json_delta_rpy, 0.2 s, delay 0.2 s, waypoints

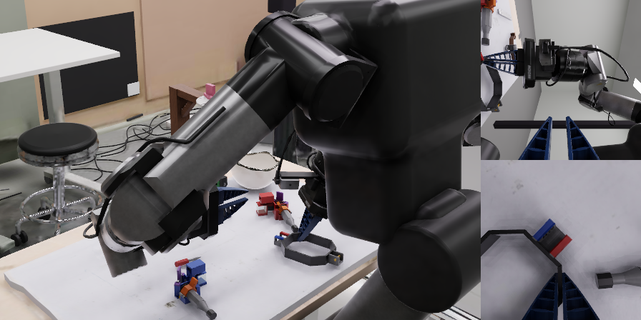R 263 -138 20, 21 34 -92, 82 -58 -3, 4. L 261 55 189, -9 -100 -3, 0 -3 100, 14. Camera -554 884 768, 65 -65 -40, -71 -70 0

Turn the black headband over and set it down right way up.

{"right": {"position": {"x": 11.7, "y": -14.7, "z": -2.3}, "rotation": {"roll": -1.6, "pitch": -0.6, "yaw": -7.9}, "grip": 0.00}, "left": {"position": {"x": 0.3, "y": -0.5, "z": -0.3}, "rotation": {"roll": 0.1, "pitch": 0.0, "yaw": -0.1}, "grip": 0.13}}
